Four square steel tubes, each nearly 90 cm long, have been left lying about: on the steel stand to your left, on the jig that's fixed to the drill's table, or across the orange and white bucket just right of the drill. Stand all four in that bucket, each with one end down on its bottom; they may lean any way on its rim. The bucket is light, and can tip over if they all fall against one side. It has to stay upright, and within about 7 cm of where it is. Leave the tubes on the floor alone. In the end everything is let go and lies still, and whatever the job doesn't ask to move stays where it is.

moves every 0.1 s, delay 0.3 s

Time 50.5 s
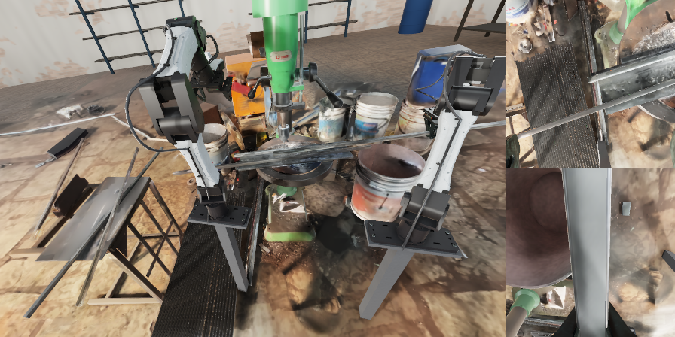C538 R657620429500600506504506400012 L459564440511588546597501475098

R537473489508501494490
R536473488508502493490
R535473486508502493490
R535472485508502493490
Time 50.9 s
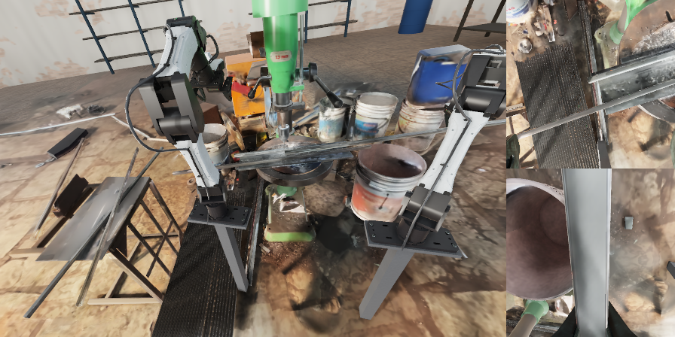C538 R669614424504599513501513401012 L459564440511588546597501475098

R535471485508503493490
R535471485508503492490
R534471484509504492490
R533470484509505492490
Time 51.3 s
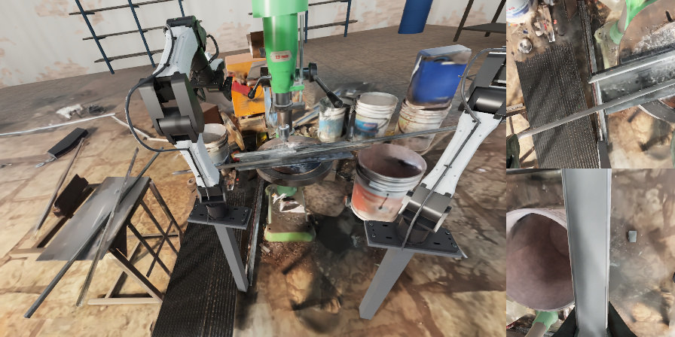C538 R680608417509598519497519402012 L459564440511588546597501475098

R534469484509506492490
R535467485510507491490
R534468484510507491490
R532469484510508492490
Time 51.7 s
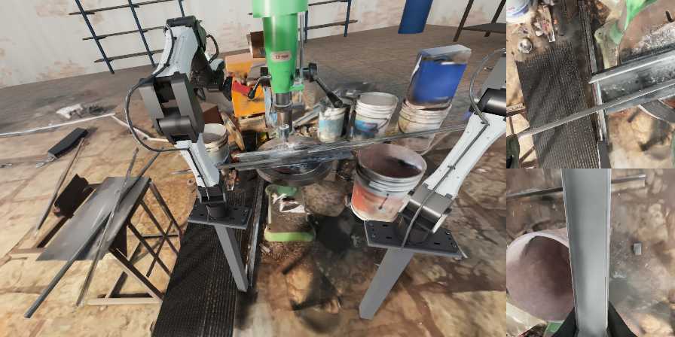C538 R690602410515596525493527404012 L459564440511588546597501475098

R532467484511509491490
R533466485511511491490
R533468485511512491490
R534467486511513490490 L501501499
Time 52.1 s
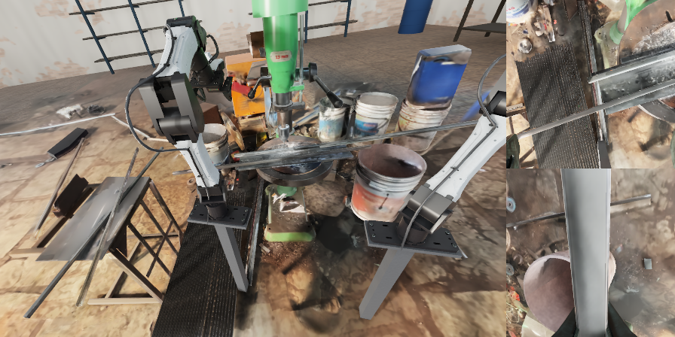C538 R700594402523592532487536407012 L459564440511588546597501475098

R535472485510514491490 L501501498500501501500
R535471486510515490490 L504505494499505502493
R538473487509516489490 L507509489499508504493
R537481494506516488490 L511513483499513507490
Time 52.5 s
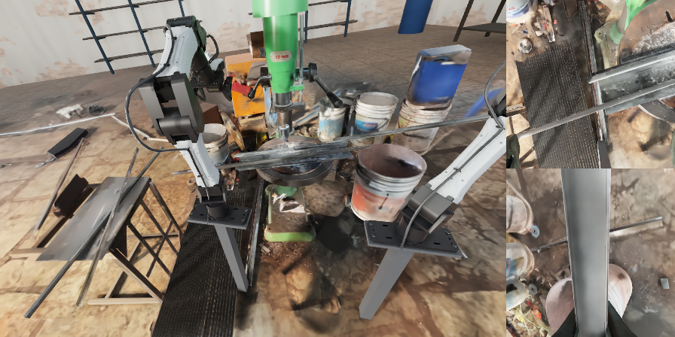C538 R709584396536585538483546413012 L459564440511588546597501475098

R537485501502517487490 L513513479500516509493
R533495509496517487490 L513515478501519510491
R529503516492517487490 L512517478501520511494
R523513526488516487490 L511520479501521511492
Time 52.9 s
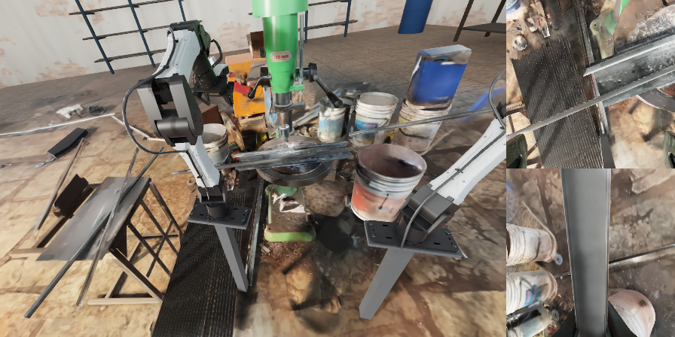C538 R719574392552576539481556419012 L462568436512590542594503467087

R518520528485516488490 L510520480501521511494
R512529528483517490490 L509521481500521511492
R509536527482517491490 L509522482500521511494
R504539527483516492490 L509524485500521512491
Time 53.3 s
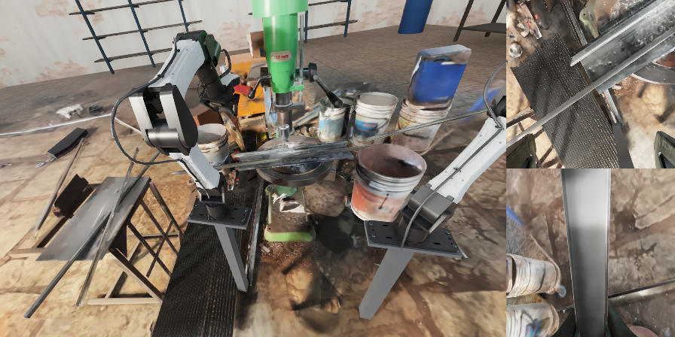C538 R725569399568567529482554418012 L467575428512592538585510448076

R500538525484516492490 L509525487500521512494
R496535523486515492490 L509526491500521511492
R493533523487514492490 L509528494500521511494
R491534523488513492490 L510530497499520511491
